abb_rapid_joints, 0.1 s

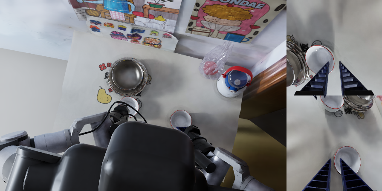R joints -7 -55 63 -109 -2 24 -91, 205 -121 65, 36 51 -78, 93 -24 28, 22. L joints -10 32 -58 -107 5 63 114, 218 81 44, 27 -21 -94, -96 0 -27, 26. Camera 99 -12 1435, 16 3 -99, 19 -98 0
T_ROB_R: MoveAbsJ [-6.6,-54.7,63.3,-109.3,-1.6,24.0,-90.6], vmax, fine, tool0;
T_ROB_R: g_MoveTo 22.0;
T_ROB_L: MoveAbsJ [-10.3,32.5,-58.3,-107.2,5.0,63.3,114.4], vmax, fine, tool0;
T_ROB_L: g_MoveTo 25.6;

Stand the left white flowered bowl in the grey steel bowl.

T_ROB_R: g_MoveTo 23.2;
T_ROB_L: MoveAbsJ [-10.7,31.6,-58.4,-104.3,5.1,61.3,114.7], vmax, fine, tool0;
T_ROB_L: g_MoveTo 16.5;
